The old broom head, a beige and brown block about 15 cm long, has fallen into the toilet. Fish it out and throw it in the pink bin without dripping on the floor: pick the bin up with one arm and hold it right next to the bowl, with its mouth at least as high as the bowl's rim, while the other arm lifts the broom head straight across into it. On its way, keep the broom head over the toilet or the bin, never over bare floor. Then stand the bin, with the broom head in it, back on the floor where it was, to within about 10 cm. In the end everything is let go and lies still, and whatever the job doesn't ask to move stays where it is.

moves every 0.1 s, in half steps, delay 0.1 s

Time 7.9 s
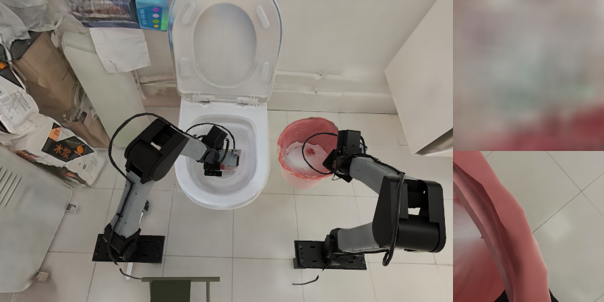C563 R602713344531589535576499435006 L494748364525592529491533406090

R476394397482486469495 L506506505499500497460
R472396398482486469495 L506506505499500497460
R467394402485486466495 L506506505499500497460
R469390407490488466495 L507506503499500497460
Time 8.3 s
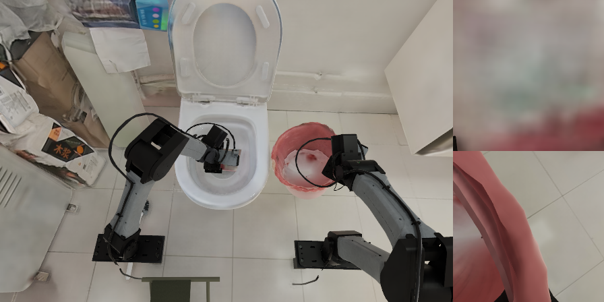C563 R594696331538586536584485447006 L494748364525592529491532406077

R477404415493494468495 L507506503
R488420423494500471495 L506506501
R511446441496508476495 L506506501
R524462459498510481495 L506506501
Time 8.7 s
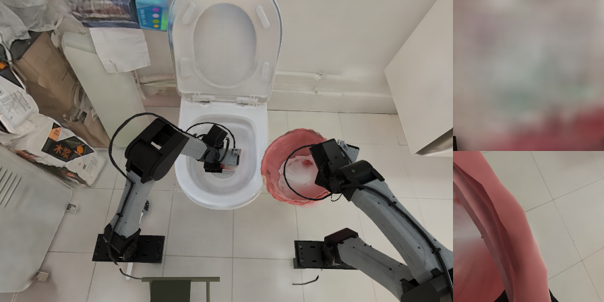C563 R585687323542583538587476457006 L494748364525592529491532406077

R533468474502512486495 L506506501
R529466485506510487495 L506506501
R525468490507508490495 L506506501
R522468491507508490495 L506506501
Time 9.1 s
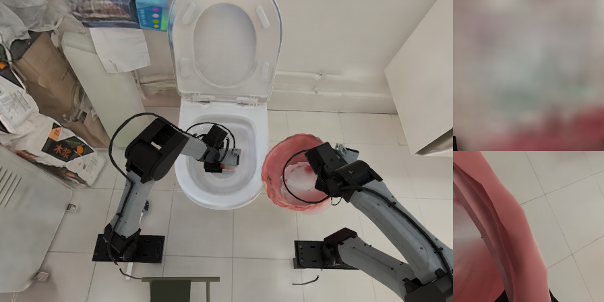C563 R586686320545582534585472456006 L494748364525592529491532406077

R519470493507506490495 L506506501
R513480495505504494495 L506506501
R509492495 L506506501
R504498497 L505506503
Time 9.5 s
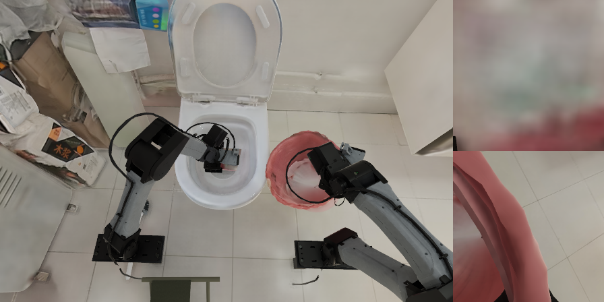C563 R589682319549579536583470453006 L494748364525592529491532406077

L505506503
L506506501
L506506501
L506506501
L506506501
L506506501
L506506501
L506506501
L506506501
L504474502
L504442502
L504406500497500496490
